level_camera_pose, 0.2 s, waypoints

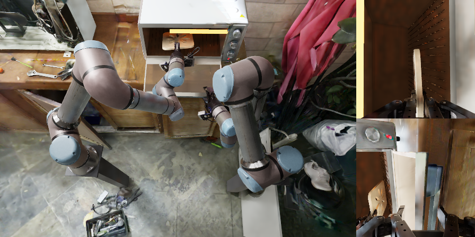R 148 1077 615, -33 41 85, -1 90 -43, 64. L -6 967 844, 1 38 93, -1 93 -38, 13. Camera 1122, 0 92 39, 100 0 0
R537769404467541585499590457064 L498742461501538593499593462013

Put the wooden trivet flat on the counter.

R537769404467541585499590457063 L499741461501537593499593463000
